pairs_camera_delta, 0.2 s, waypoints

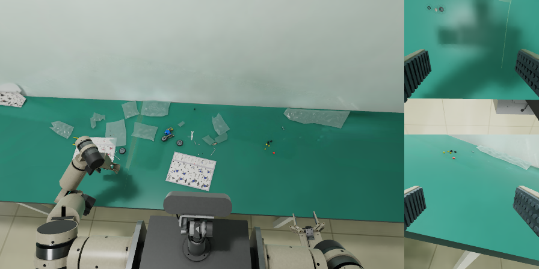R 448 350 1127, 6 -65 76, 96 -18 -23, 76. L -451 180 1229, -2 48 88, 100 5 -1, 76. Camera 1274, 0 -48 -88

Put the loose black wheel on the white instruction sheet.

L: position x=+14 y=-5 z=+5 rotation rx=+1.4 ry=+0.9 rz=+0.6 grip=-29
